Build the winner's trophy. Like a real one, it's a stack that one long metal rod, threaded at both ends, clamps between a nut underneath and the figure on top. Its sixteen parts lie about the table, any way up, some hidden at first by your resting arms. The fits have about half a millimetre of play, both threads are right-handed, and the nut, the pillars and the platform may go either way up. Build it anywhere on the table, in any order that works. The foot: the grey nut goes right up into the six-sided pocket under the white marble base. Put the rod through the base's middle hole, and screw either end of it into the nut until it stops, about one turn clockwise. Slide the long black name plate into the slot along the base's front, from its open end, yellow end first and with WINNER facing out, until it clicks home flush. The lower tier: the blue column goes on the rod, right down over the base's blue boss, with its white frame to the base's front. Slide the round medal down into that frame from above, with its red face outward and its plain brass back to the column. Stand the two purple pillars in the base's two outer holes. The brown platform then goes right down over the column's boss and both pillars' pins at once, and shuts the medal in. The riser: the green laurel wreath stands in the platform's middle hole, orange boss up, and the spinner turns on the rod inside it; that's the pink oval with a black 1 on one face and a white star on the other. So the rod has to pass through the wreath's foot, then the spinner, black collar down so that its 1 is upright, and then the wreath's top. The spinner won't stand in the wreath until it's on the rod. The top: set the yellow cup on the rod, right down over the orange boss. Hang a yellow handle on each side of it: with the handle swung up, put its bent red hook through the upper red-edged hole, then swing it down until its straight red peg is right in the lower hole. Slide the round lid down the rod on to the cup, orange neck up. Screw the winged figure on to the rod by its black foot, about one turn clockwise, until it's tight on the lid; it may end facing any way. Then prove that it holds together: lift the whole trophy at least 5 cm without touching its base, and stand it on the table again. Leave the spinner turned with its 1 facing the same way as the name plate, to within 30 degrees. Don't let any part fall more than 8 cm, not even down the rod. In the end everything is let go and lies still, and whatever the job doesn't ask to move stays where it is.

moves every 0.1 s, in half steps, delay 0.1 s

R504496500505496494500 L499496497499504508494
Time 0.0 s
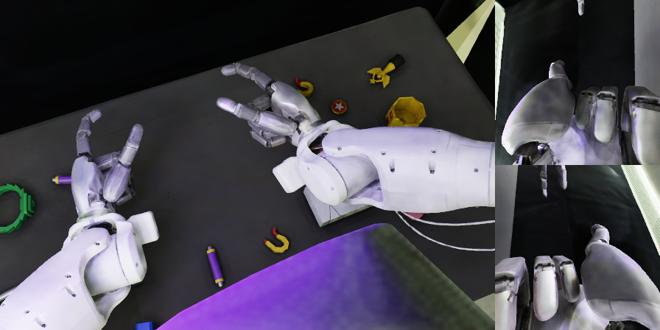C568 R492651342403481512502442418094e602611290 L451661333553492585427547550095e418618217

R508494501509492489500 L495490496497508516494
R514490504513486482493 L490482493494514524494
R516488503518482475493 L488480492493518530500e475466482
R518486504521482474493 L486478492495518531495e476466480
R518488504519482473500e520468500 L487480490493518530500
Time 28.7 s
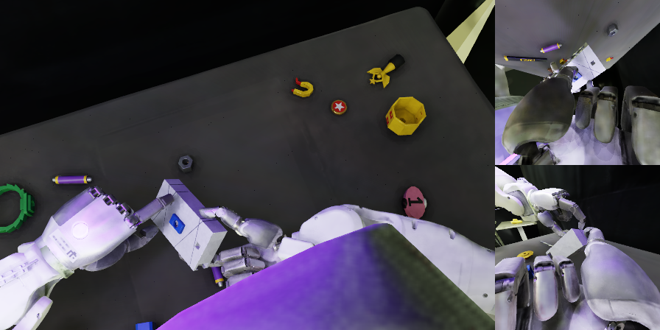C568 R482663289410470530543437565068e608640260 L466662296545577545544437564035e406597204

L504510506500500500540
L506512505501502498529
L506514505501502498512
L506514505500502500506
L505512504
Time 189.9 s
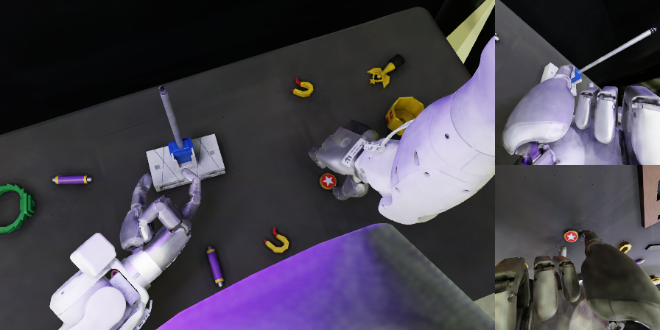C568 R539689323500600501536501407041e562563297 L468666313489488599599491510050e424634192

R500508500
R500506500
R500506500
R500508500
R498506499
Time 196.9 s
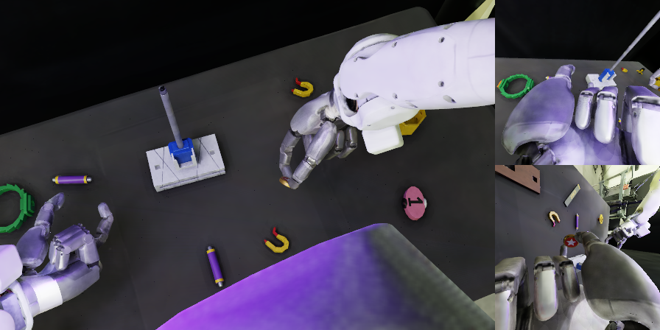C568 R516664313457549424503417445028e581564298 L437662301512500599584553490050e410612181

R478474490465516508490
R477476487468516507490
R477476487468516507490
R476474489468516507490
R476474489468516507490
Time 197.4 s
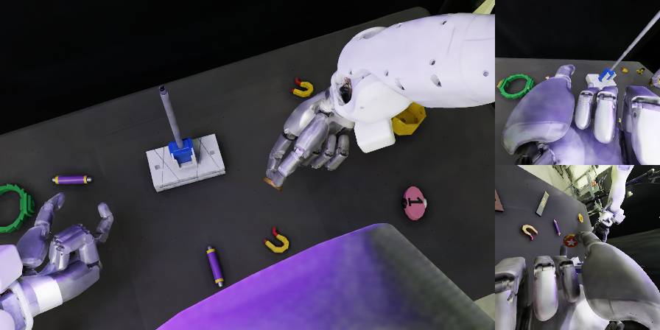C568 R510658310443521421503404472028e581568299 L437662301512500599584553490050e410612181

R476474489468516507490
R477474487466516507490
R476476489466516507490
R478476490468516507490
R479482493468518507490
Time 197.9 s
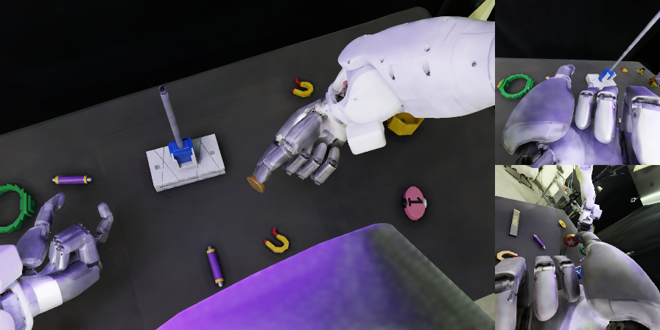C568 R504652307431496427507400499028e581572300 L437662301512500599584553490050e410612181

R479488497468518507490
R481496502470518508490e514536504
R484502506471520506490e516540503
R486506511469522506490
R483506512471522506490
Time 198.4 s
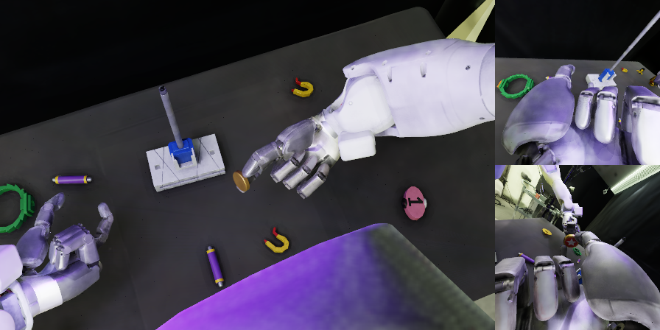C568 R499651309420470448517405528028e582580301 L437662301512500599584553490050e410612181

R485508509471522506490
R484508510469522506490
R484508510471522506490
R484508510471520506490
R484508510469520506490
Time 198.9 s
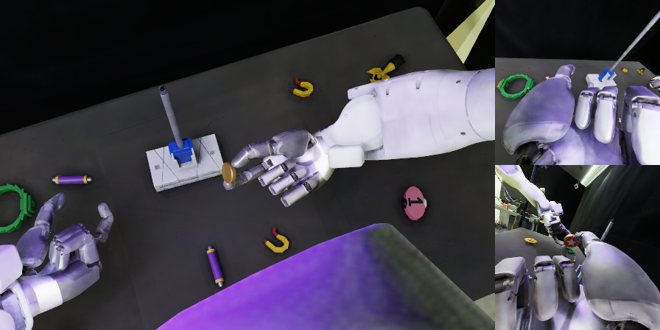C568 R495652311415456473529416547028e583588301 L437662301512500599584553490050e410612181

R484508510472522505490e515534496
R487508509472522505490e518534495
R486508511469522506490
R484508510471522506490
R484508510471522506490
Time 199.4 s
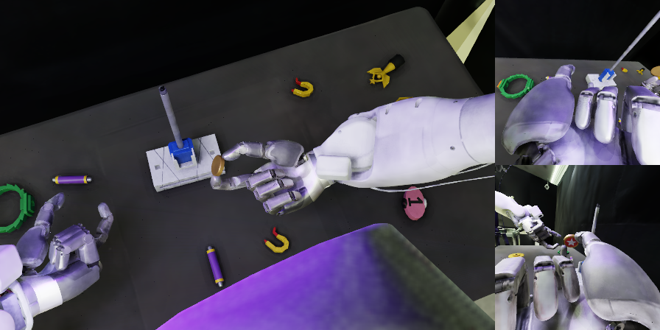C568 R491654314415448504544433560028e585595300 L437662301512500599584553490050e410612181

R484506510471522506490
R484506510471520506490
R484508510469522506490
R485508509469522506490
R484508510471522506490
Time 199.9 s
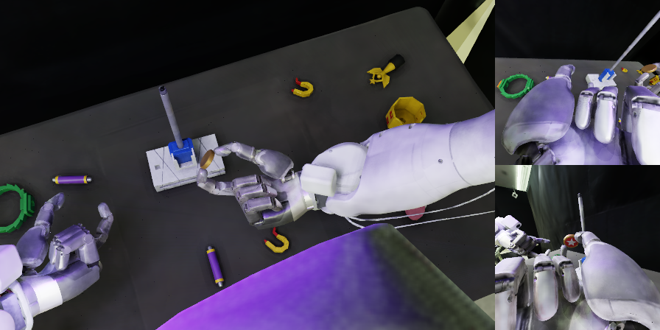C568 R486656317422449536560454565028e586602299 L437662301512500599584553490050e410612181

R484508510471522506490e509532491
R484508510471520506490e509532489
R486508511469522506490
R484506510469522506490
R482508510471520506490
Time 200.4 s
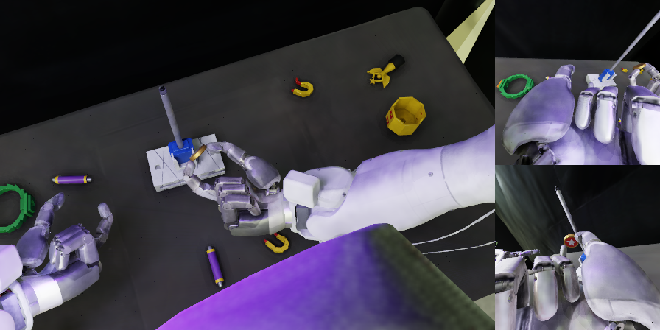C568 R482658320435459564576477561028e586609296 L437662301512500599584553490050e410612181

R482508510471520506490
R482508510471522506490
R483508508471522506490
R483506508471522506490
R484506510472520505490
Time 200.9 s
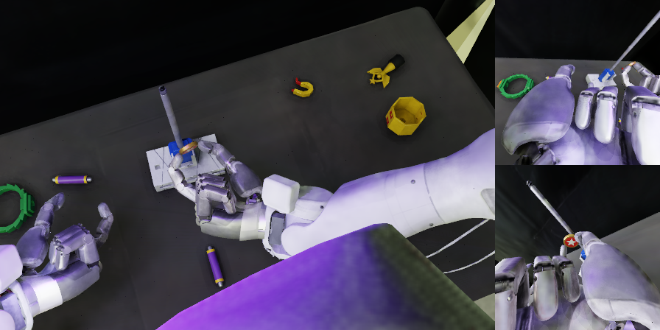C568 R477660323454478586589498546028e583615294 L437662301512500599584553490050e410612181

R485506509473518505490
R491504505483512503490e501524489
R492506503488510503490e502526486
R493512506486510502490
R494512504486508502490
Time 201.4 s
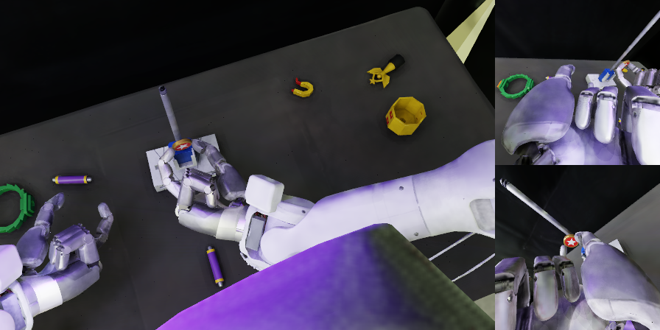C568 R475661324464490593593507536028e582619292 L437662301512500599584553490050e410612181

R494510504490508502490
R494508504490508502490
R497504501493504501490e507522485
R499506502e509524484
R500510500
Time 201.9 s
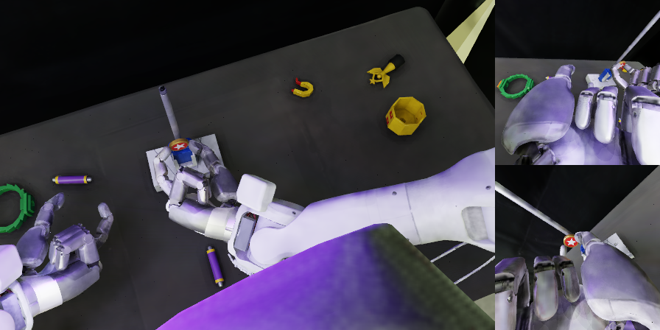C568 R474663325469496595594511531028e581623290 L437662301512500599584553490050e410612181

R500508500498502499490
R498508499
R499506502
R499506502499502502490e503516488
R500506500e504518486
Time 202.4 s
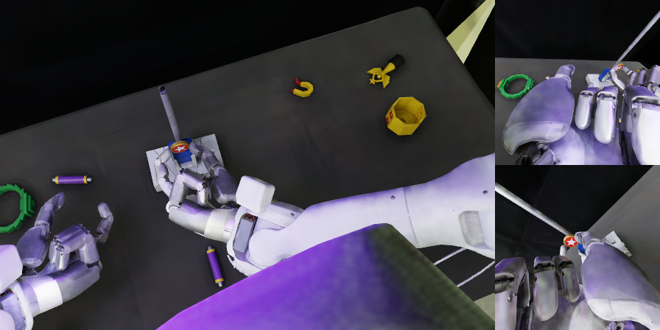C568 R474665325470497595595512530028e581625289 L437662301512500599584553490050e410612181

R501510498
R499508502498500499490
R497506501
R498506499497502501490
R498508499
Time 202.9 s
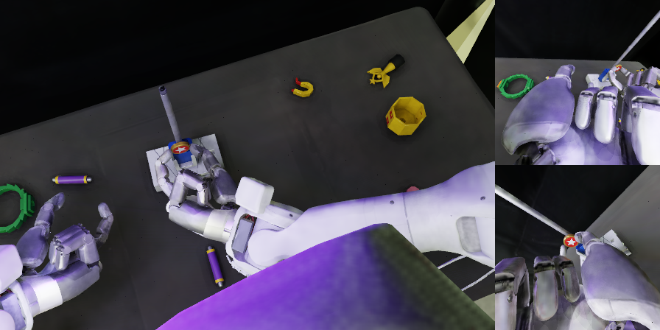C568 R473667325471499596595512529028e581627287 L437662301512500599584553490050e410612181

hold
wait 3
R500502500
R502504501502502501490
R502506501
R501506498
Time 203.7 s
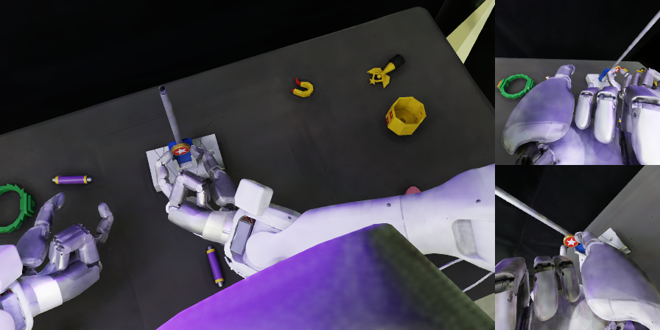C568 R474668325472498596595513528028e580628287 L437662301512500599584553490051e410612181

R501506498
R500506500
R500506500
R500504500
R500504500
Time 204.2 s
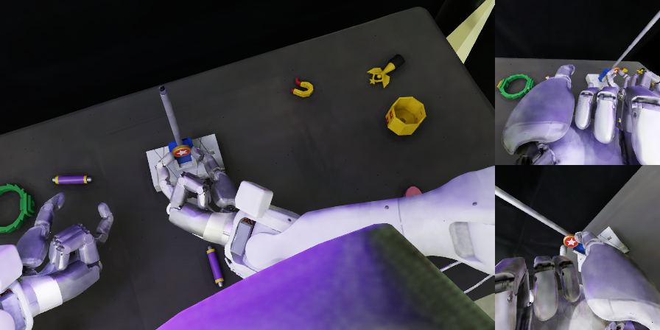C568 R474670325472498596595513528028e580629286 L437662301512500599584553490051e410612181

R498504499e501510492
R498504499e502512490
R500506500
R500506500
R501504498
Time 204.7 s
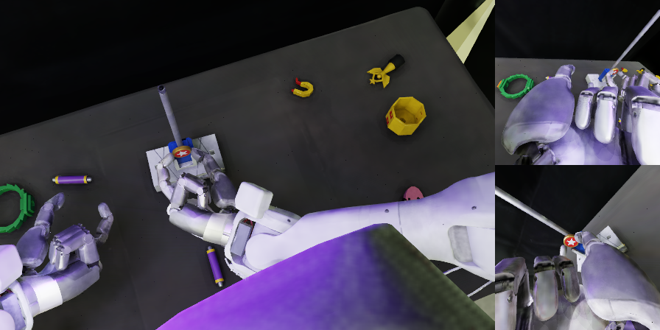C568 R474671325472498596595513528028e580631285 L437662301512500599584553490051e410612181

R501504498
R500504500
R500504500
R498504499
hold
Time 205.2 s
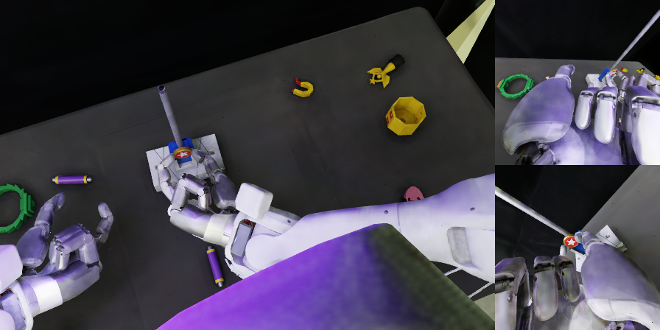C568 R474672325472498596595513528028e580631284 L437662301512500599584553490051e410612181

hold
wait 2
R500502500500500500515
R500502500500500500515
R500502500500500500515
R502504501
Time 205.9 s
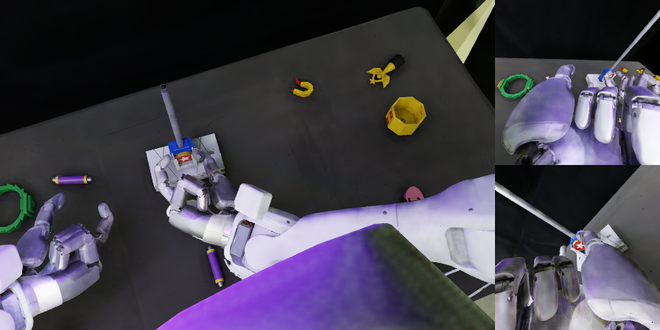C568 R473671325472497596595513528038e579631284 L437662301512500599584553490051e410612181

R504504502
R504504502
R504506502
R504506502
R504504502
R502504501
R502506501
R504506502
R504504502
R504504502
R504504502
R504506502
R508494488
R512484473
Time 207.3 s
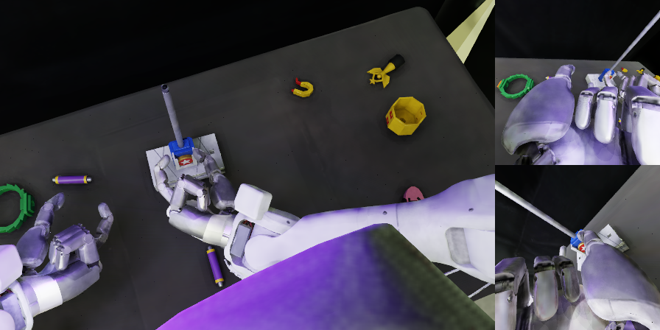C568 R474671324472498596595513528039e580631284 L437662301512500599584553490051e410612181

R516474465501502498500
R516472465
R508484482
R503496497
hold
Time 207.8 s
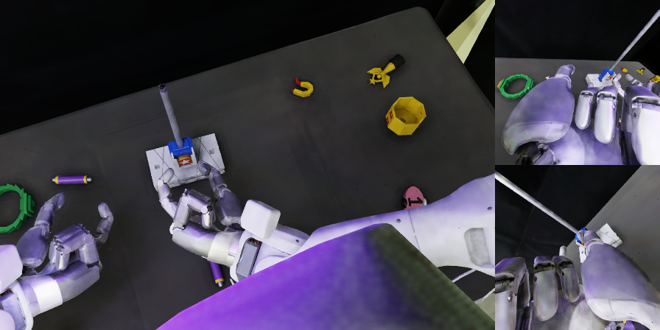C568 R476667317472498596595512528039e587629285 L437662301512500599584553490051e410612181

hold
R520506509e518496499
R565520521498494504500e560490494
R598528527498488505500e591480489
R587522522498490504500e573480489
R540510509e531490494
